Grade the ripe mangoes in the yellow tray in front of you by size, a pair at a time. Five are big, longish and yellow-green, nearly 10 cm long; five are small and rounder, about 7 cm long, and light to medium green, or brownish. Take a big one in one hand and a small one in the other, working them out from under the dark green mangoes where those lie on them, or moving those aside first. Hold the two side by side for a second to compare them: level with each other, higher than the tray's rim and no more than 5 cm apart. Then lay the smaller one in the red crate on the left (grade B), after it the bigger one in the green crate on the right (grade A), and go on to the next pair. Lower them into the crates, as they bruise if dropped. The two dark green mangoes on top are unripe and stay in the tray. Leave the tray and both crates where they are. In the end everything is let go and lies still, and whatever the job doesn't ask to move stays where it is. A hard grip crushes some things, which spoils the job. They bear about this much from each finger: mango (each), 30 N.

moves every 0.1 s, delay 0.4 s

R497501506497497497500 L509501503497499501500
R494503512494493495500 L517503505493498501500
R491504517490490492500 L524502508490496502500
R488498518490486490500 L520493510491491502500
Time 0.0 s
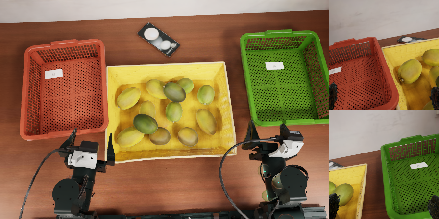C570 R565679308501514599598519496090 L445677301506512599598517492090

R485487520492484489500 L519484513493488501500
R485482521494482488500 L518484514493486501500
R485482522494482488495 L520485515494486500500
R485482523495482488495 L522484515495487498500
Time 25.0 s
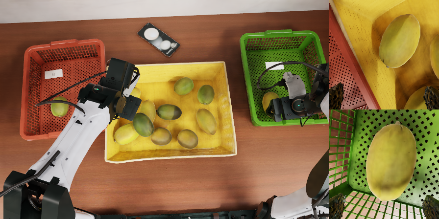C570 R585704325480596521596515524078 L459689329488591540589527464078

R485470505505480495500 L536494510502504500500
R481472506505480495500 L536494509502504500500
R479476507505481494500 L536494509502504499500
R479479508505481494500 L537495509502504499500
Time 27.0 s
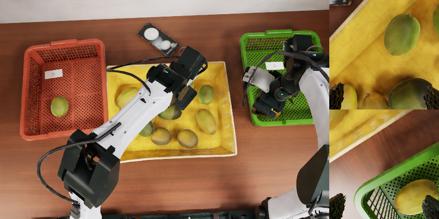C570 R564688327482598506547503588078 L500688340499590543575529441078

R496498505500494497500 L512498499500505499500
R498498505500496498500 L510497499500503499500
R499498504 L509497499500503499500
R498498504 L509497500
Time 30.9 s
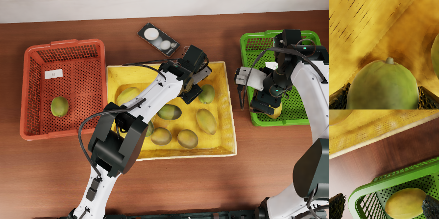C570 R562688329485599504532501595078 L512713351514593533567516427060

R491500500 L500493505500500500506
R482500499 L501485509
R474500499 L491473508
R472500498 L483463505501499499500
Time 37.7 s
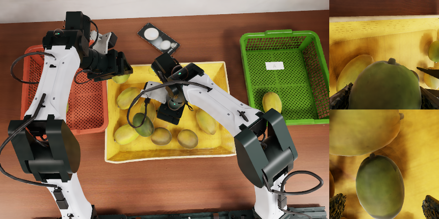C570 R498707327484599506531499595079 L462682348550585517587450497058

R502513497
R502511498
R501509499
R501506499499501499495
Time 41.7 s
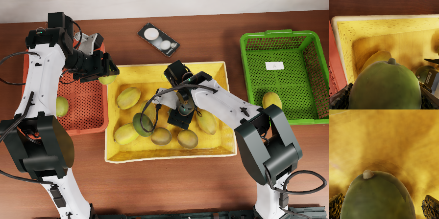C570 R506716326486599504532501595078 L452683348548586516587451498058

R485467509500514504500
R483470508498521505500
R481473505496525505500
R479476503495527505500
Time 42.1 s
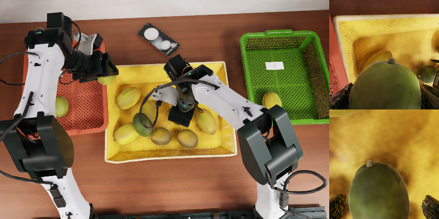C570 R507710326488599501532503595078 L451683348548586516587452498058

R477479502494527505500
R476481501493528505500
R476481502493528505500
R475482501493528505500
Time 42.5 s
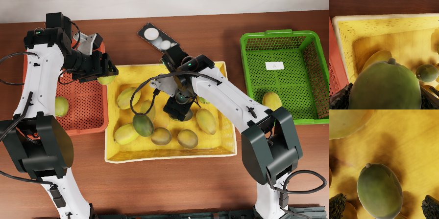C570 R504702328486599501549506587078 L452682348549586516587451497058

R475482501493528505500
R475483501493528504500
R475484501493528504500
R477487501493528504500
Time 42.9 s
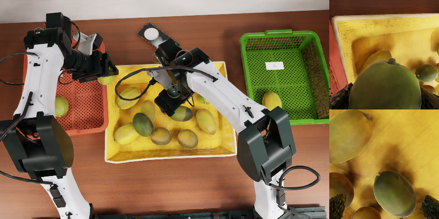C570 R499697328483599498570513570078 L452682348549586516587451497058

R480489501493529504500
R483490501493529504500
R484490501493528504500
R487491500495520503500
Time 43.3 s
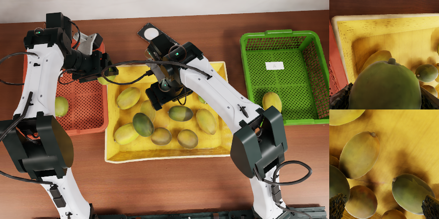C570 R493693329480598496586519548078 L452682348549586516587451497058

R486492500495519503500
R486492500494520503500
R487492500495517503500
R487492500496516503500
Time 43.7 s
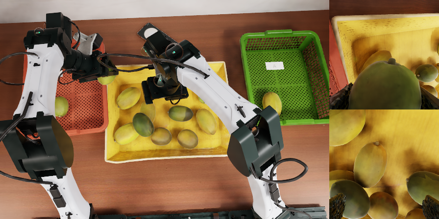C570 R490692329476597496595524522078 L452682348549586516587451497058

R486491500496516503500
R486492500497513502500
R488493500498508502500
R491494499499505501500
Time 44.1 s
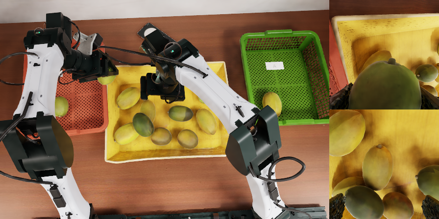C570 R488691329474596495596526503078 L452682348549586516587451497058

R493495499
R493494499
R493494499
R495496499
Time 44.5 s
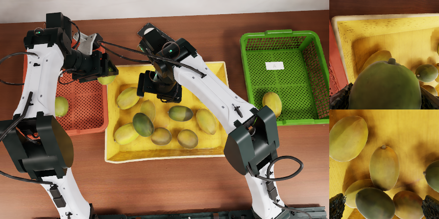C570 R486690330472596496596528491078 L452682348549586516587451497058

R497498500
hold
hold
hold
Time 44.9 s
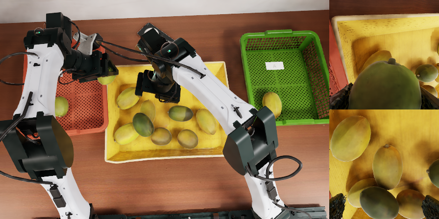C570 R485689329471596496595528490078 L452682348549586516587451497058

hold
R499508498498500500500
R498516496496501500500
R498527494493502500500
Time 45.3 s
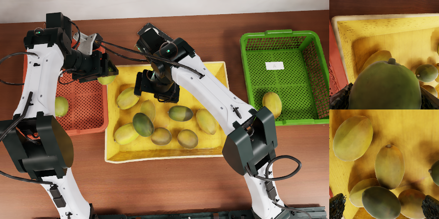C570 R484689329471596496595528489078 L452682348549586516587451497058

R498536490490503500500
R499542487488503499500
R499543486489503499500
R498539487492502500500
R497536488495501500500
R497531489496500499500
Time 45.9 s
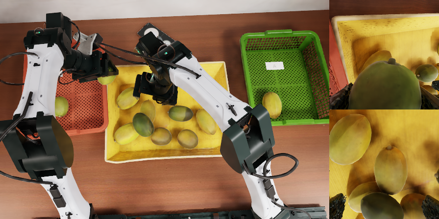C570 R483695329470595492595529486078 L452682348549586516587451497058

R498527489496500498500
R500523491497500498500
R501520492497500499500
R501517493
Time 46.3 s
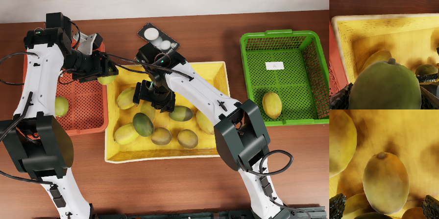C570 R481706327469594488594529483078 L452682348549586516587451497058

R501516494497500499500
R500515495
R499514496
R499511497498500499495
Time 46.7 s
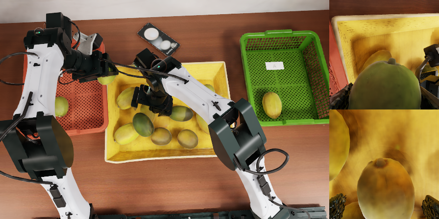C570 R479710326469594487594528483078 L452682348549586516587451497058

R499507498499500499495
R499503499500500500492
R499500500501500501492
R500500501501500501492
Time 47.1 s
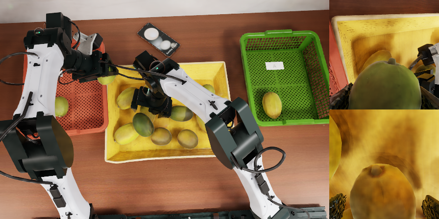C570 R479714325470594485595527482077 L452682348549586516587451497058

R500500500500500500492
R501501499500500500492
R501500499500500500492
R502501499500500500492
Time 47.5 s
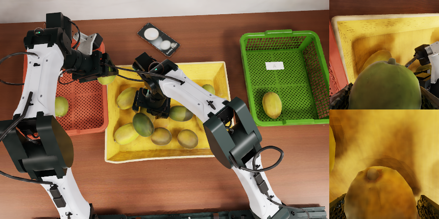C570 R479715325471594485595527482067 L452682348549586516587451497058

R502501499500500500492
R502501499500500500492
R502501499499500500495
R502501498499500500495
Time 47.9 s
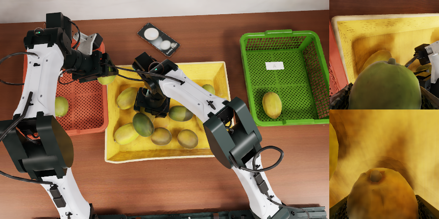C570 R478715325470594485595527482056 L452682348549586516587451497058

R501499504499500500506
R501497509
R499494515
R495491522
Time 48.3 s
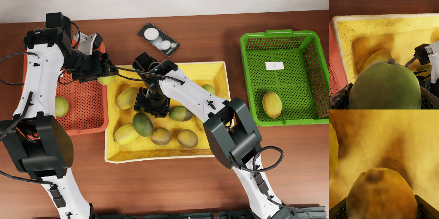C570 R478715325470594485595527482055 L452682348549586516587451497058

R495486526
R495481529503500503500
R497472527504500503500
R498466526504499504500
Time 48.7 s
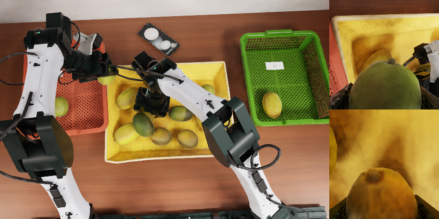C570 R478715325472594483595525482055 L452682348549586516587451497058

R502464523509497507500 L508503496
R505465522514494510500 L515505492
R510462516517492512500 L521507488
R513449513520491513500 L525503482
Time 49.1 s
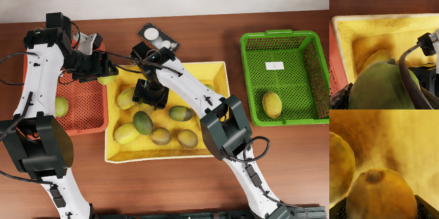C570 R478711331473595482595524481055 L452682348549586516587451497058

R512440513522490515500 L524494485
R511442512520490514500 L518489488
R508455509515491511500 L512489491
R507464508512492509500 L510492491
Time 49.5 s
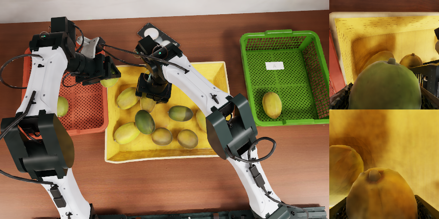C570 R480708336467594490594531487055 L454687347549586514587450499058

R505469507511493508500 L510494491
R505468508511494508500 L511493491
R504466508510496507500 L510492491
R502468507509497506500 L511492491
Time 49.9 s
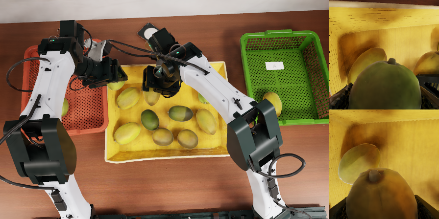C570 R483697339457590503590543501055 L458687345550586514587450499058

R501472505507498505500 L512493490
R501475504506498504500 L511493491
R501476504505499504500 L511493490
R501476505505499504500 L512493490
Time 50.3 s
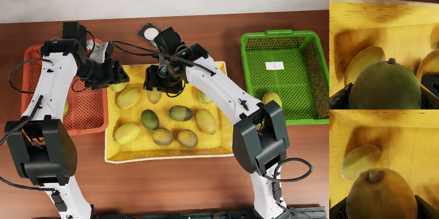C570 R484695340453588506588546507055 L459688344550586514587450499058

R501475505505499504500 L511493490
R500478505505499504500 L509492492
R500483504504499503500 L507491493
R499491503 L505492494
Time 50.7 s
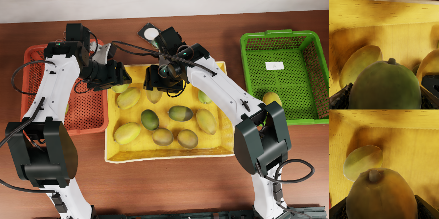C570 R484694340453588506588547508055 L461688343550586514587450499058

R498497503 L505492494
R499498503 L506492494
R499498503 L505492495
R499498503 L503495497
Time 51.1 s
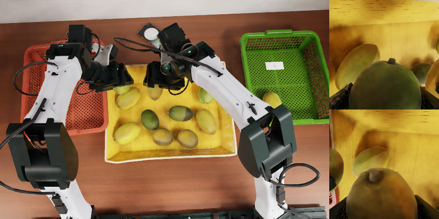C570 R485689341450586509586549511055 L462688342549586514587450499058

R499499502
L500503499
L500502500
hold
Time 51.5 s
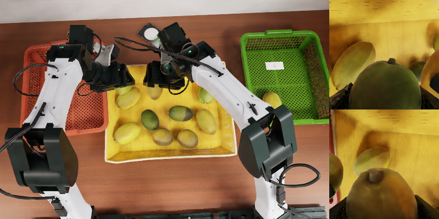C570 R484688341449586509586550512055 L464686341549586516587451497058

hold
R500502500
R500502500
R500502500
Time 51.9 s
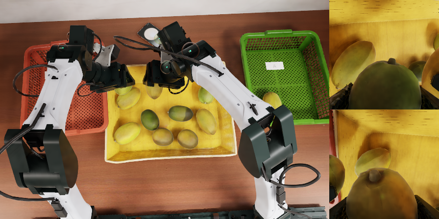C570 R484688341449585510586550512055 L464686341549586516587451497058

R500502500
hold
R500502500
R500502500
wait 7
R500502500
R509502501499501499500 L491501502500498502500
R518502502499501498500 L482501504500496505500
R532502503498501496500 L468501508501494509500
R543502501498500495500 L457501510501492512500
R547501500499500494500 L448501513501490514500
R536498497500499496500 L456503511501492512500
R533495494500498496500 L459505510500493512500
R533494493500497496500 L460507509499493512500
R541495494500498495500 L453507510499492514500
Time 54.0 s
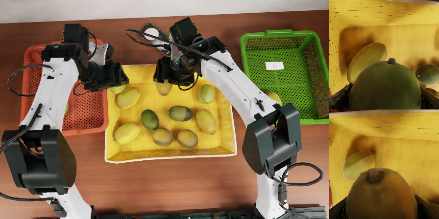C570 R494689345452587510588547508055 L457686342542589518590457502058

R546496496500499495500 L448508510499491515500
R548496496500499494500 L445508510499491516500
R537496495500498495500 L454508508499493513500
R534496494500497495500 L457508507499493513500
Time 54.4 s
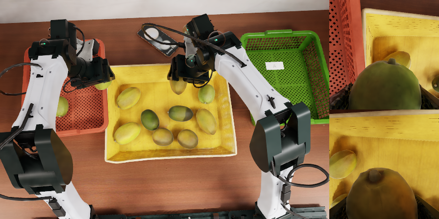C570 R505689346456589509590544507055 L446685345530593523594467508058

R533496494500497495500 L457508507499494513500
R537495496501498495500 L454509508499493514500
R540494498501499494500 L451510509499492514500
R540493498501499494500 L450513508499492515500
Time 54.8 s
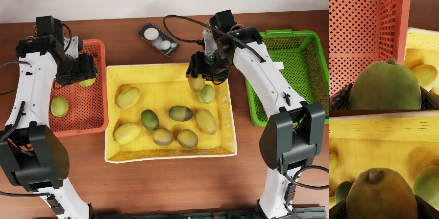C570 R518689347459591508591540504055 L433685348517595525596479517058

R539492499501498494500 L450515508499492515500
R538491501502498495500 L451520506499492515500
R538491503503498495500 L452524505499492515500
R538494502501498495500 L455530500498492515500
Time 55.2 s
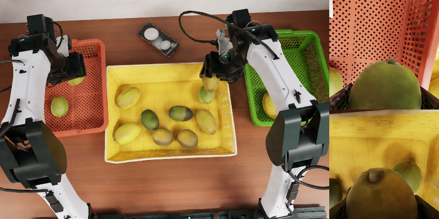C570 R530690347463593506593537503055 L423687350505596526597488523058

R538496501500498494500 L459539494495491514500
R538498502500498494500 L464548489493491513500
R538504501499498494500 L467551488493491512500
R538507501497498494500 L473550487493493509500
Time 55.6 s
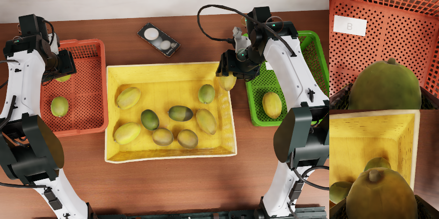C570 R543689348467594507594533501055 L411689355491595530595499531058

R538508500496498494500 L477547487493494506500
R538507501497498494500 L481542487494495504500
R538507500497498494500 L484538487494496503500
R538507500497498494500 L486532487494497503500
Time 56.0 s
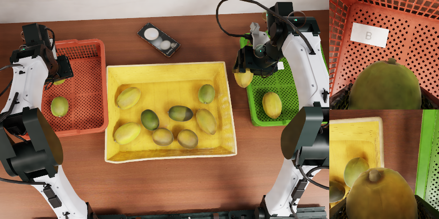C570 R555686350471595509596529501055 L404700356479593530593509536058

R538509500497498494500 L487528488495497503500
R538513499496498494500 L488525488495497503500
R538515498496498494500 L488524487495497502500
R537520497496498494500 L489522487495497502500
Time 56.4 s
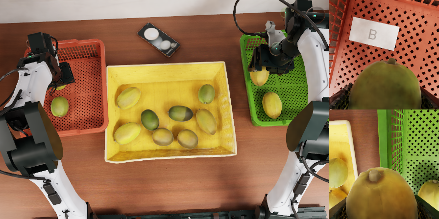C570 R567687352475597508597525500055 L401709355476593528592512538058

R536523496495498495500 L489521487495497502500
R533529495495498495500 L489519488495497502522
R531533495496498494500 L489518488495497502522
R526538493496498494500 L489517488495497502512
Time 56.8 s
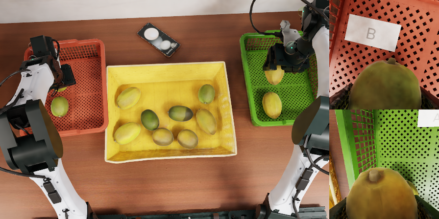C570 R579689353480598508598520499055 L401712355476593529592512538058

R521545487493499496500 L489517488494497502500
R515548485491499497500 L490509490494497502500
R511549485491499499500 L490500493495497502500
R506543486492498499500 L497484492496498502500
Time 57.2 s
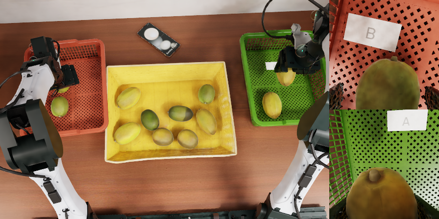C570 R591695355485598509599515498055 L401713355476593529592512538078

R502536486493498500500 L502469494500499502500
R500529486493498500500 L504465494501500502500
R500525486493499500500 L510455494504502501500
R500524487494499500500 L518450493505504501500
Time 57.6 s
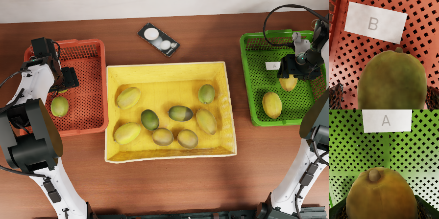C570 R596706355488599509599512498055 L401713353476594524591514538078

R500524486494499500500 L524450492505507500500
R500524485493499500500 L531457490503509499500
R499523485493500501500 L535467486501511497500
R499521486493500501500 L527480489500509498500
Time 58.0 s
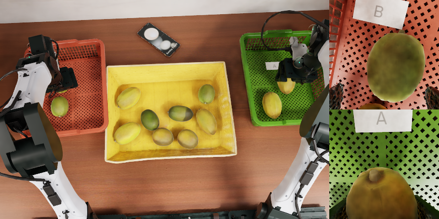C570 R596710355488599508599512499055 L403707349476595521592515537078

R499520486493500501500 L528485491500510497500
R499520486493500500500 L530487490499511497500
R499518486494500500522 L536488490499513496500
R499517486494500500522 L540486492500514496500
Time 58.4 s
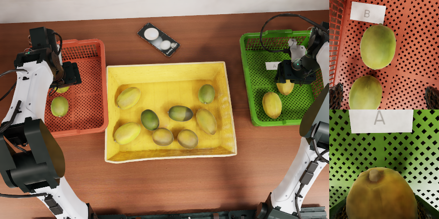C570 R597713355488599508599512499055 L411694347478594526594513531078

R499517485493500501512 L541489492501514496500
R499516485493500501500 L541492492500514496500
R501507490493500501500 L541495492500514496500
R502498495494499500500 L540496493500514496500
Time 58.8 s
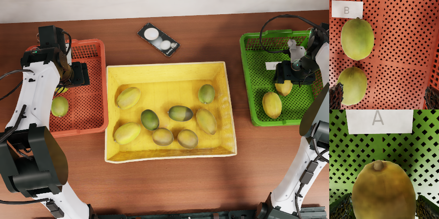C570 R597714355489599508599512499070 L420691346484595527597510522078

R502485499497499500500 L540497492499514496500
R501473504 L540496493500514495500
R498471502501503499500 L540496493500514495500
R495471501501506500500 L540497492500514495500
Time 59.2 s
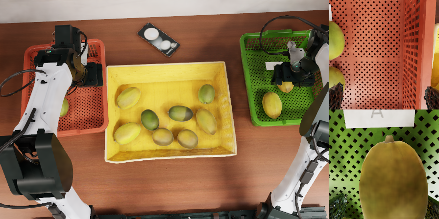C570 R596715352487599504599513498076 L432689346491595529599507509078

R492470501502509501500 L540497493500514496505
R489467501503511501500 L540497493500514496505
R486463501504513501500 L540498494500514496500
R482463499503513502500 L540498495500514495500
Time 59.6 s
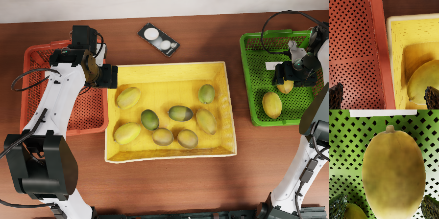C570 R596712351486599500599514497076 L445690346499596530600502496078

R478467496502513503500 L540498496500514495500
R475472494501513504500 L540499498500514495500
R474476491500513505500 L541499500500515495500
R473477490500514505500 L541501501500515496500
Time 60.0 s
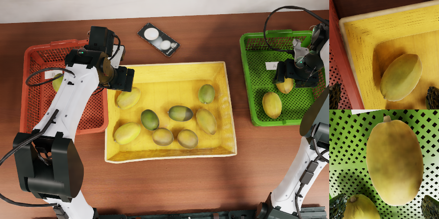C570 R595707350485599500598514486076 L457689345506596529599498483083

R473478490500514504500 L541503500499514496500
R472478490500514504500 L541503500499514496500
R472479490499513504500 L541503500499514495500
R473481490500513505500 L541503499499514495500
